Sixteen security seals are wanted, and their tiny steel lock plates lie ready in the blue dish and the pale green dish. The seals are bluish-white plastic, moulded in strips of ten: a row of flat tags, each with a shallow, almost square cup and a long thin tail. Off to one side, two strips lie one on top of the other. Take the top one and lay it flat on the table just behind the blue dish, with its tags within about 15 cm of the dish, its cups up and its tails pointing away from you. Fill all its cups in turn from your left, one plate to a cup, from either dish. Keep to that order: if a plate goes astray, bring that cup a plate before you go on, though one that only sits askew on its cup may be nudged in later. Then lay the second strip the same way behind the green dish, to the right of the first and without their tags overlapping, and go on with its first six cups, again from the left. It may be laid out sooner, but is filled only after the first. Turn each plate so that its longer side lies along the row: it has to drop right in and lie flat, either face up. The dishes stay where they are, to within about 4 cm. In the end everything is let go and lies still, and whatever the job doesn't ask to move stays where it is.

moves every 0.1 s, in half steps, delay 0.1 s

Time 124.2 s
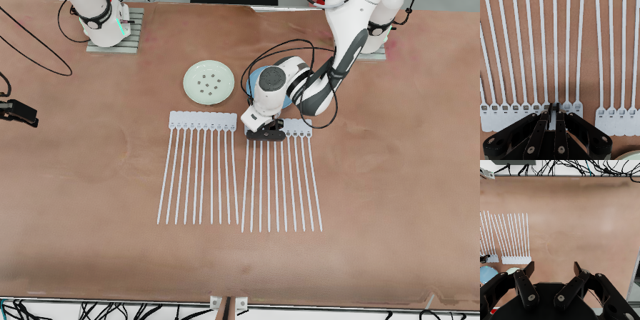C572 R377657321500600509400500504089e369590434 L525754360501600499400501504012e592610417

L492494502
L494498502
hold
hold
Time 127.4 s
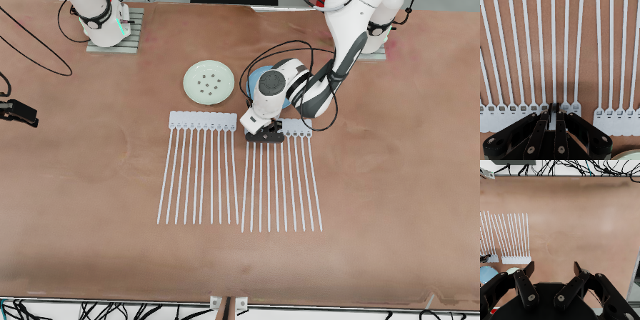C572 R377657321500600509400500504081e369590434 L524755360500600502400500503018e592611416

R573530577498500500460
R601540609496500500471 L502486502
R615544635496500500478 L502476502
R618546649496502500493 L524444514
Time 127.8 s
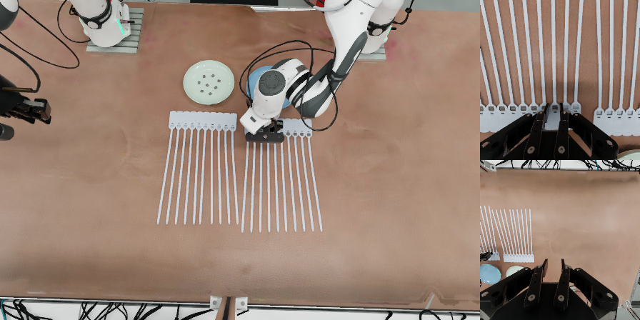C572 R388662328500600510400499503031e370588440 L524755360500600502400500503028e593611416

R616550655494502498500 L544416528
R612552651494502498500 L593418555
R610556649494502498500 L635430587
R607558645494504498500 L665452608502498498500
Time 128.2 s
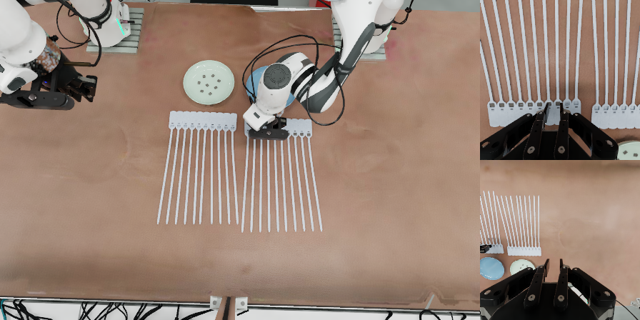C572 R407670348498600509400498502027e371585454 L528748361499600500400499504028e596606420

R607558641494504496500 L675470616
R605558639492502496500 L675480618
R603558637492502496500 L673482616
R603560635492502496500 L669482612498496500500
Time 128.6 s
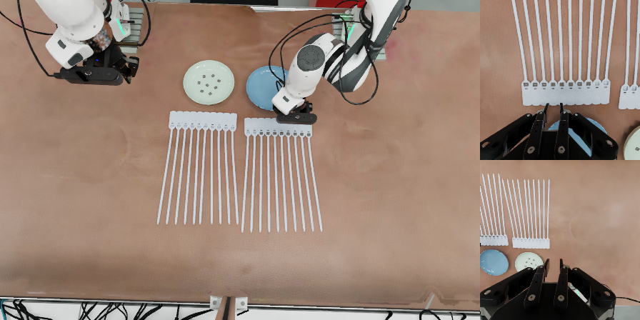C572 R425679367499600507400498501027e371584465 L551745374500600501400500503028e606595430

R601562633494504498500 L667480610
R601564629494504498500 L655482600
R599566627494504498500 L643486593
R599570621494502496500 L613496573
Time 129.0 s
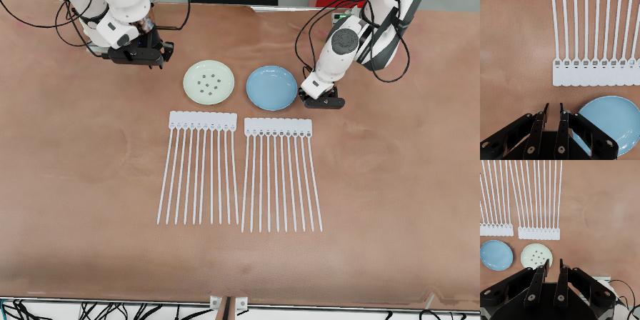C572 R443689386498600505400498501027e372584472 L573746388500600502400500502028e614588442

R597574619494502496500 L589506555
R595586613496502496500 L560512535
R597596609 L542516524
R593618599500504498500 L528514514
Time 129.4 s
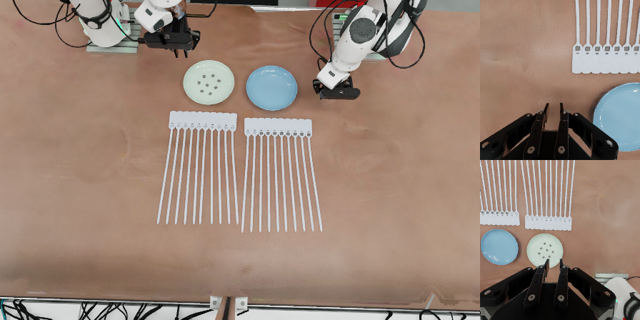C572 R458700404499600501400499501027e374585473 L584747396500600501400500502028e618586448

R589634589 L520514510
R569646565 L516512508
R550652543502500500500 L514510506
R532634524 L514508506
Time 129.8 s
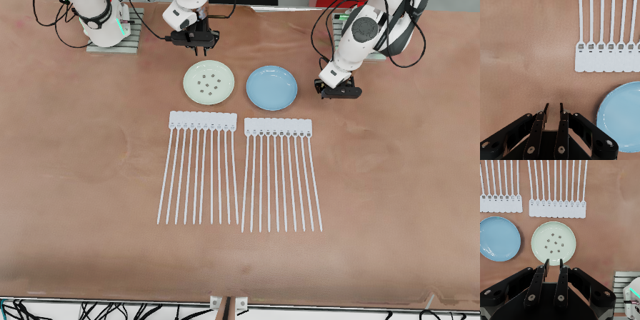C572 R470717418500600499400500502027e381585464 L585748396500600500400500502028e618586448

R520612514 L514506506
R512580508 L514506504
R506556500 L514506504
R506534496 L514506504
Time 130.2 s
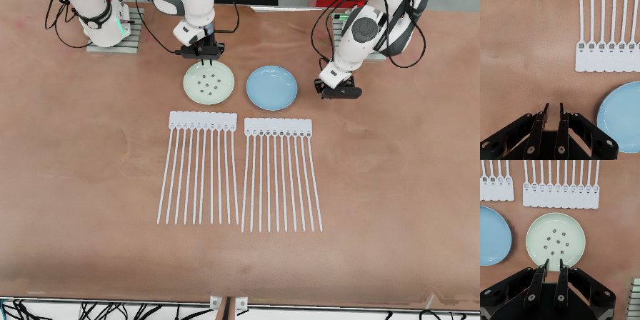C572 R473734421500600501400500502027e389589449 L586749397500600500400500502028e618586448

R506522494 L510504504
R508512496 L506502504
R508508498
R508506498
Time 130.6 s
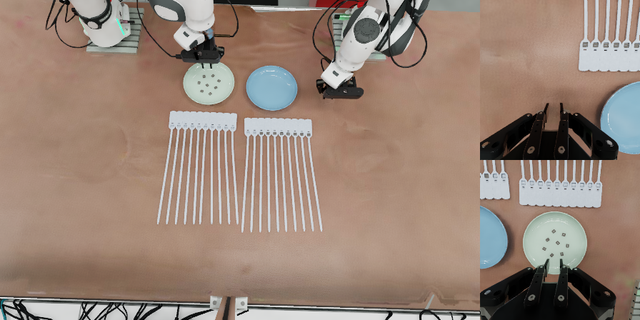C572 R472737420500600501400500502027e391590446 L587749397500600501400500501028e618586447

R508506498
R506506498
R506506498
R506506500
R506504500
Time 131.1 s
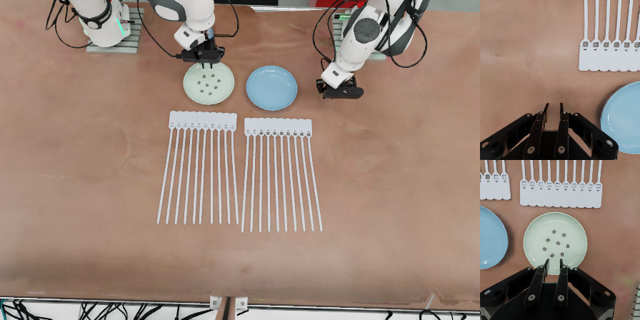C572 R473737420500600500400500502027e391590445 L587749397500600500400500502028e618586447

R504504500
hold
hold
hold
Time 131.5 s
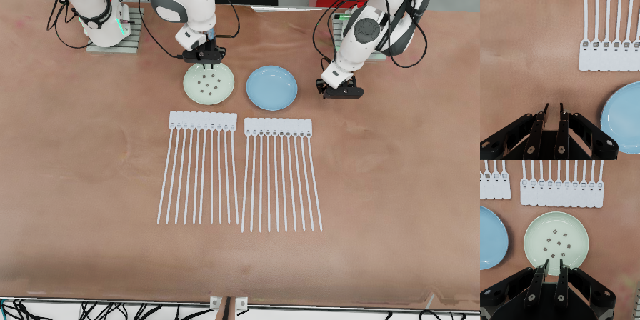C572 R473738420500600501400500502027e391591444 L587749397500600500400500502028e618586447

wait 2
R490504502500508500500
R480512502500514500500
R472520504500546502500
R468528506500572502500
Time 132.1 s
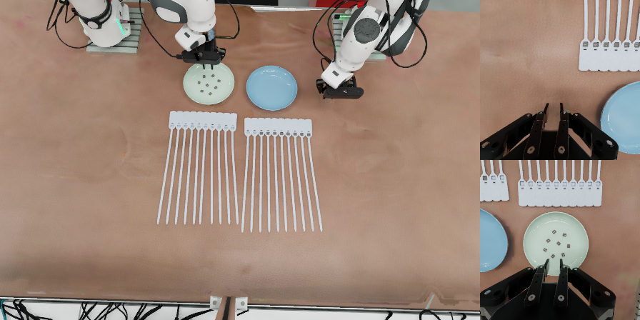C572 R473738420500600501400500508027e392591444 L587749397500600500400500502028e618586447

R470532508500592502500
R474534510500598502500
R480532508502602504500
R482532506502604504500
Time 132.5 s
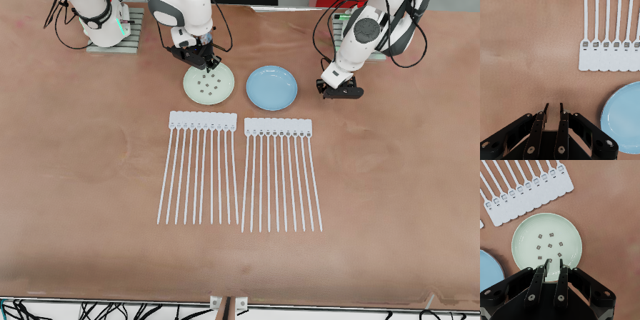C572 R470743420499600501414499552027e393591443 L587749397500600500400500502028e618586447

R486532504502604502500
R488532504502604502500
R490534506502592502500
R490536506502582502500
